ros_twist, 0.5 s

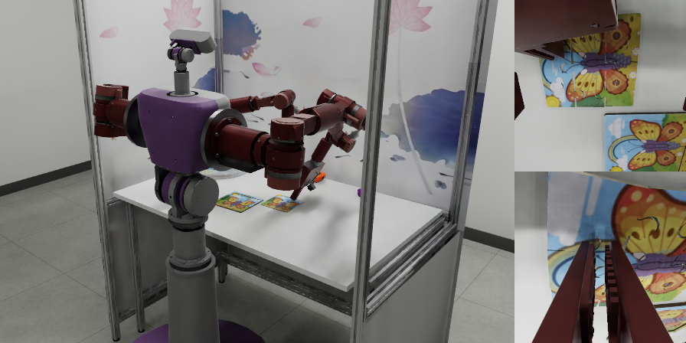R 567 6 25, -23 39 -89, -96 -24 14, 4. L 509 6 137, 0 1 -100, -100 -5 0, 85. Camera -1027 -1152 845, 72 61 -34, 65 -76 0

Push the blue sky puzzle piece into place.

right_twist: {linear: {x: 0.002, y: 0.045, z: -0.007}, angular: {x: 0.00, y: 0.00, z: 0.00}}
right_gripper: {position: 0.004}
left_twist: {linear: {x: -0.005, y: 0.007, z: 0.050}, angular: {x: 0.00, y: -0.01, z: 0.00}}
left_gripper: {position: 0.085}
